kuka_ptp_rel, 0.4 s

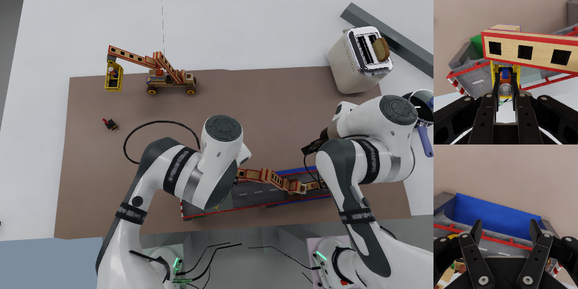R joints -55 -31 63 -117 28 101 -22, 461 -220 237, 0 0 -100, 38 -93 0, 67. L joints -3 -11 -32 -111 -11 86 -14, 346 140 252, -27 7 -96, -27 -96 1, 19. Camera 324 140 934, 23 -2 -97, -5 -100 1

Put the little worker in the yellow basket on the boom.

R: GRIP(67.5)
L: PTP_REL {A1 0.65, A2 -0.15, A3 -0.60, A4 -0.08, A5 -0.16, A6 -0.05, A7 0.11}
L: GRIP(0.1)
